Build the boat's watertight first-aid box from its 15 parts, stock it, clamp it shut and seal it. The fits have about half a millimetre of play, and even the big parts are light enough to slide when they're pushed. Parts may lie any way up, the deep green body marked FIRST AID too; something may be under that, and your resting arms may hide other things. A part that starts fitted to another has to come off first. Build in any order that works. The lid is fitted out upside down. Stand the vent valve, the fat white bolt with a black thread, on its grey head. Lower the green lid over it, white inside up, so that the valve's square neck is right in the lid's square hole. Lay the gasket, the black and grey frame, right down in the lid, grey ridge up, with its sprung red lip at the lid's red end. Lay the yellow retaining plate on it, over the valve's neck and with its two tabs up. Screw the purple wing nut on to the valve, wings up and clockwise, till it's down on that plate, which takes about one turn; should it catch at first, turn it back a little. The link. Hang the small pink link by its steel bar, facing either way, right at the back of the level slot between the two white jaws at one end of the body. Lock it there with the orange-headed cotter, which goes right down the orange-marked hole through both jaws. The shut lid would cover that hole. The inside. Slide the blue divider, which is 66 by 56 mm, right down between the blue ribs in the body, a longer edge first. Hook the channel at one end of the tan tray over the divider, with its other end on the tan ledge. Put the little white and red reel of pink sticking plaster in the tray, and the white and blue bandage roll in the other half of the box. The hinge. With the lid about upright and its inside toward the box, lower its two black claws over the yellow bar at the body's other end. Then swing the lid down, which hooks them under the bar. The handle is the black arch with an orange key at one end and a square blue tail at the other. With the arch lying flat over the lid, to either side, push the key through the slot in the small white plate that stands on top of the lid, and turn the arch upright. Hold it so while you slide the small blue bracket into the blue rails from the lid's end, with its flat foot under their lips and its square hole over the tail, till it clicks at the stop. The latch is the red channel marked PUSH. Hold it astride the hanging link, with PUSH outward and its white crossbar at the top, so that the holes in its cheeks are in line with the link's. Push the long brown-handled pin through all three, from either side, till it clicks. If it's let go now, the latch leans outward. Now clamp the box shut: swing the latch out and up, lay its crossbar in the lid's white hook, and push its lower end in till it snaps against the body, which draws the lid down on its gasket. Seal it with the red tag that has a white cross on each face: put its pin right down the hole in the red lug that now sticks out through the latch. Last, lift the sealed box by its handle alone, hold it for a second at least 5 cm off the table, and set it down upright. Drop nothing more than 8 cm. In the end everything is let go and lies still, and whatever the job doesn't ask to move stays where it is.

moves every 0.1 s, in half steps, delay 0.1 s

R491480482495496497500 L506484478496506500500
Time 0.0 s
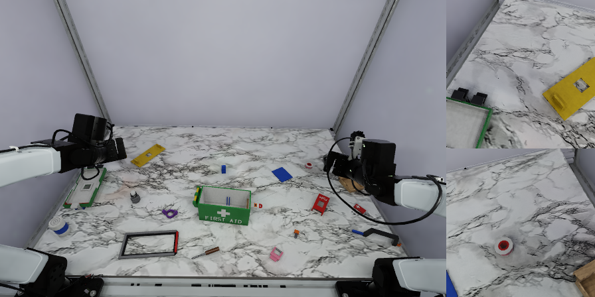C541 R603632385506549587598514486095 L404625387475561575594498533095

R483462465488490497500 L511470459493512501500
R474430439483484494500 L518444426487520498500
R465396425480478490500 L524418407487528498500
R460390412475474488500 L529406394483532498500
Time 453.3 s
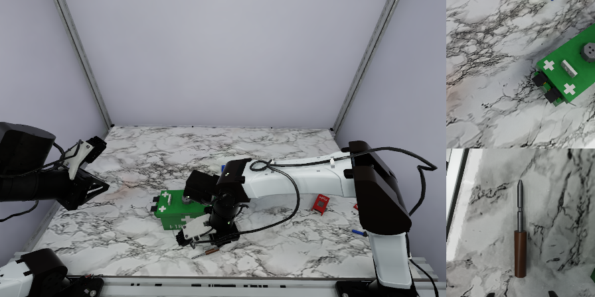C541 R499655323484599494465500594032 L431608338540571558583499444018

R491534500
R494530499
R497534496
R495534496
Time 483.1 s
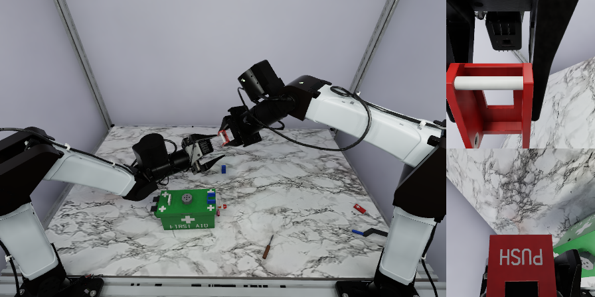C541 R504600372440572535541565436037 L501605375588495547538564434060

R480502477496490505490 L515464505505500494460
R478502476495490506490 L513464504507500495460
R477500478497490507490 L514468498507502495460
R476498480497490507490 L513462495508504493478
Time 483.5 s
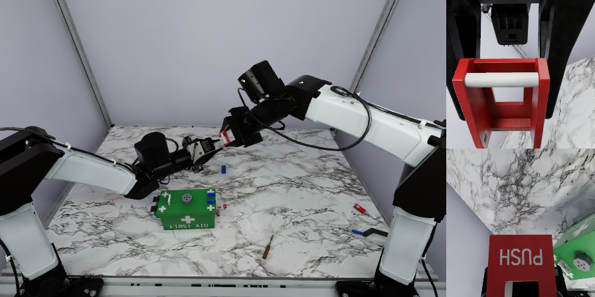C541 R504601371441573535542564436037 L502606376588497548539564434018

R476498480497490507490 L512458499509502491487
R476500480494492508490 L507450503511500487500
R497504505 L506446501511502486500
R520508536504514495490 L505448498511502486500
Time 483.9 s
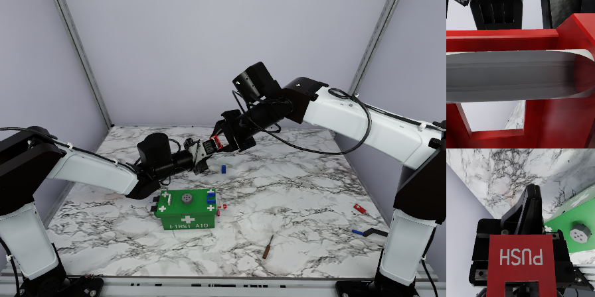C541 R498599363434571524546564438037 L503607376588499548537564433000

R523510540505516494490 L504450495511502487500
R521510535505514494490 L503452495511504487500
R518512531505514494490 L503454493511504487500
R518514527505512494490 L503456490510504489500
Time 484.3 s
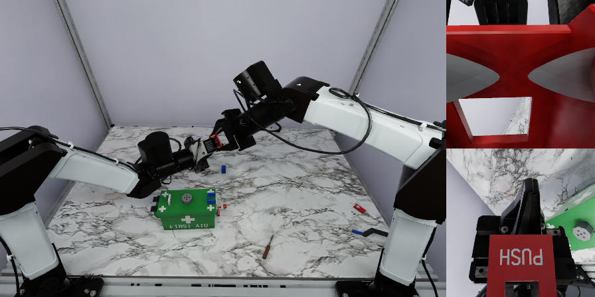C541 R498598364433570525544565438037 L503606377587498549539564434000

R517518524504510491490 L503462488509506491500
R516522521503510490490 L504470487506506492500
R516528523501510489490 L504476487505506494500
R516530523502510487490 L504480487504506495500
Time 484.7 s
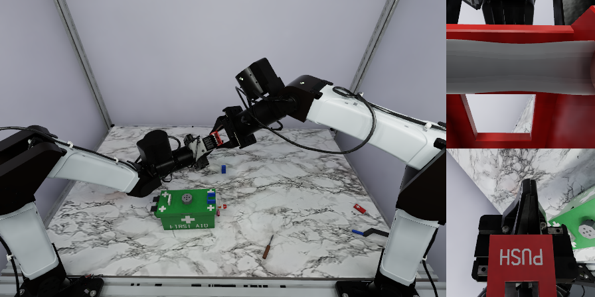C541 R498596364431568526543566438037 L503604377587495549540565435000

R516530523502510487490 L503482488504504495500
R516532523502510487490 L503484488504504495500
R516532523502510487490 L503484488504504497500
R516534523502510487490 L503486488502504496500
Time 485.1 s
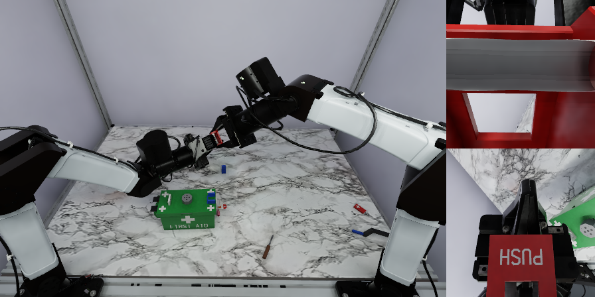C541 R498596364431568526542567439037 L503603377587494549541565436000

R516536523500510487490 L503490490
R516536523500510487490 L503490490
R516538523501510485490 L503492490
R516538523501510485490 L503492490
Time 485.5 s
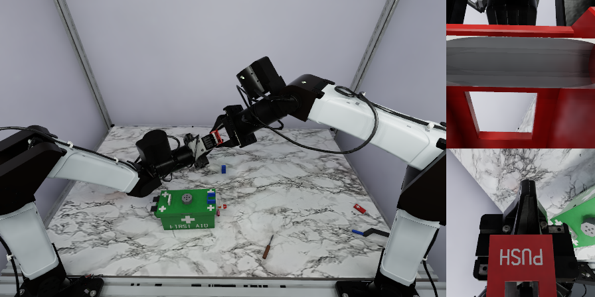C541 R498595364431567526542567438037 L503603377587493549541565436000

R516538523501510485490 L502492492
R516538523501510485490 L502492492
R516538523501510485490 L502492492
R516538523501510485490 L502494492
R516538523501510485490 L502494492
R516538523501510485490 L502494492
R516538523501510485490 L502494492
R516538523501510485490 L502494492
R516538523501510485490 L502494492503504499540
R516538523501510485490 L502494492503504499540
R514536527504510487490 L503494490502504501540
R508528535507510490490 L505500489499504502523
R507526537509510491490 L505500489499504502518
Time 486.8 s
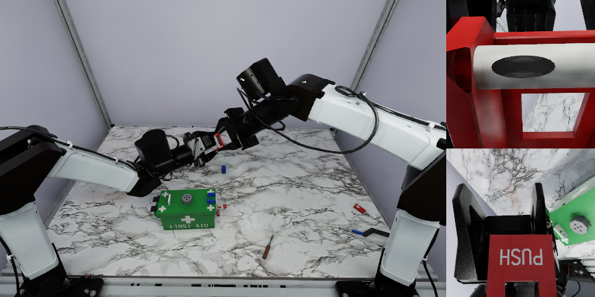C541 R499597362433570523544563436037 L502601378587491549542565437048

R504522542512512493490 L507504490499504502507
R501518545514512494490 L508506488
R503518546514512494490 L508506488
R503518546514512494490 L508506488
R503518546514512494490 L492510485
R503518546514512494490 L476514480498502504500
R503518546514512494490 L476514480
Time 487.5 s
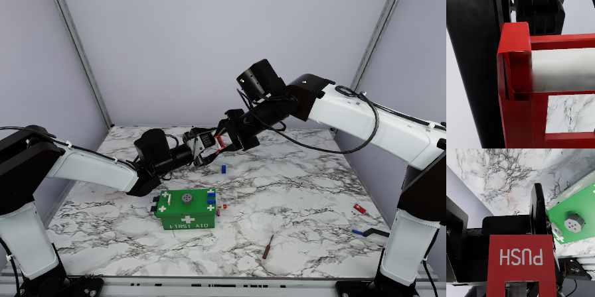C541 R500597361433571521545562435037 L502601378587491549543565437060

R503520546514512494490 L468518474
R508524548513514491490 L467522475
R512528548512516488490 L466526475496502505500
R514532549511516486490 L470528479496502505500
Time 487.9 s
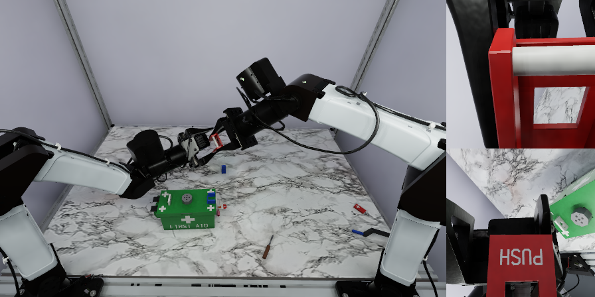C541 R498596361430568520544564437037 L498599375586490549543565438060

R517534548511516486490 L474530485496502505500
R521538543508516484490 L472536493493500505500
R522532528505512485490 L466570515484490515500
R521530526504510487490 L464570514484490515500
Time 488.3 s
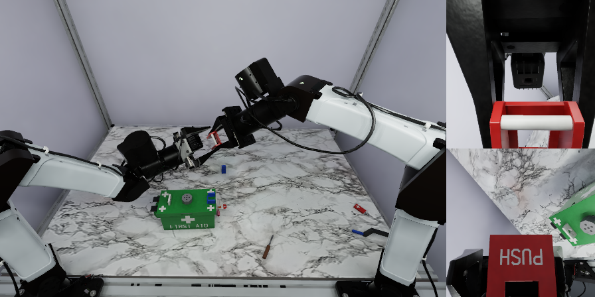C541 R497596364430567525542566438037 L497594369589483543543566438060

R523528522504510487490 L460572514484488515500
R515518496498502490490 L460596541477478520500
R503498479497496496490 L468630558468474529500
R496482476498492504490 L477660571458472537500
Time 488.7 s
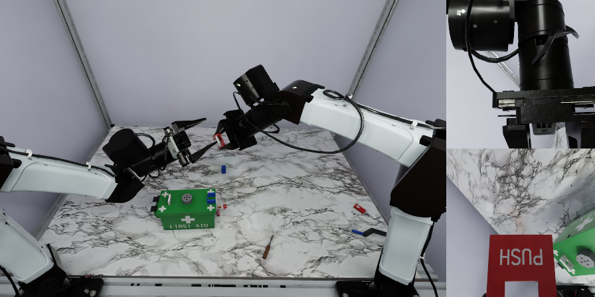C541 R501603370439572532542564436037 L495582361589469533545569443060

R494478480499494506490 L480670575454470540500
R494476484499494506490 L481670577454470540500
R494476486499496506490 L480670579454470540500
R495476487501496507490 L482660575457470539500
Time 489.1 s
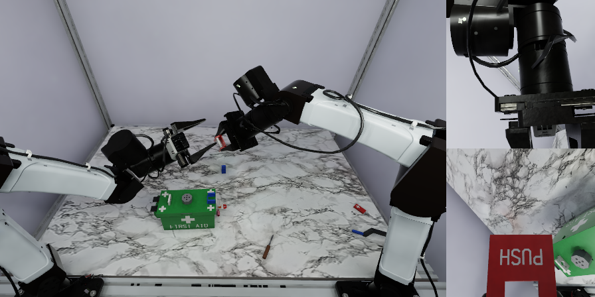C541 R501603370440573531544563436037 L495584361590470532544569442060

R494476490501496507490 L487640569461472535500
R495476493504498506490 L494610550468478529500
R497478496502500505490 L498576532476486522500
R497486501 L499550520483492516500
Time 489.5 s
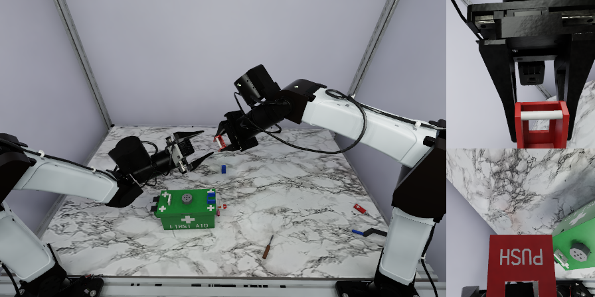C541 R501602368438573529544563436037 L493597368588483544543566438060

R498490504 L499536511488496512500
R498496504 L502528505491498509500
L502518501495500506500
L503510499
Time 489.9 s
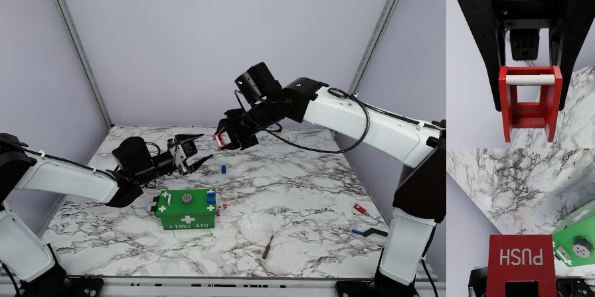C541 R501600368437572530543564437037 L492601370587490548542565436060

L502504496
L502498496
L502496496
L502496496
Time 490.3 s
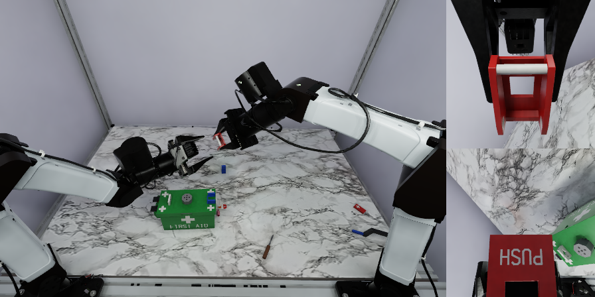C541 R500600368437572530543564436037 L492603370587493548541564435060

L502496496
L502496496
L501496498
L501496498
L501496498
L501496498
L508496502
L515496505
L521496508
L527488509502502496500
L530474512504502495500
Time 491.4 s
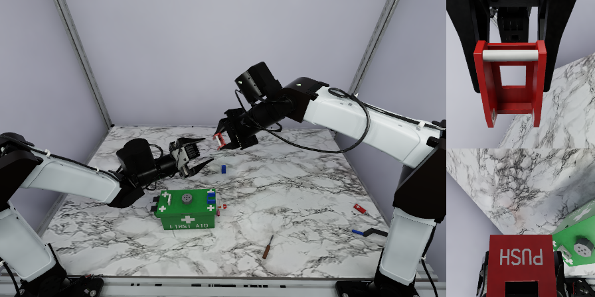C541 R500600368437572530543564436037 L493606371587495548540564434060

L532466511505504494500
L533468509505504494500
L531474508504502495500
L532478507504502495500
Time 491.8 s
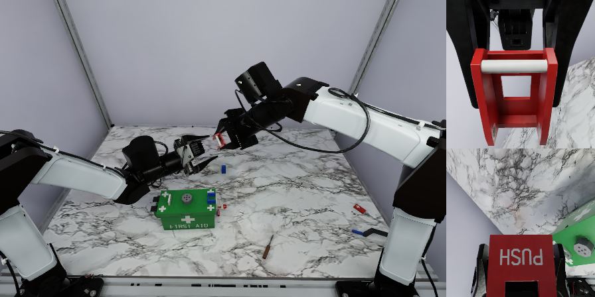C541 R500600368437572530543564436037 L496605373588494547540564435060

L531478506503502495500
L526476506503502495500
L523474507503502495500
L525472508504502495500
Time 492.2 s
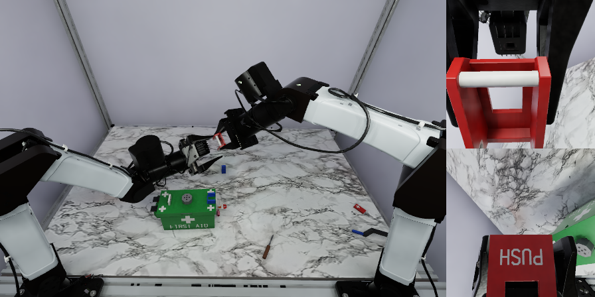C541 R500600368437572530543564436037 L499605374588494546539564434060

L525474508503502495500
L521478503
L515482501
L513480500
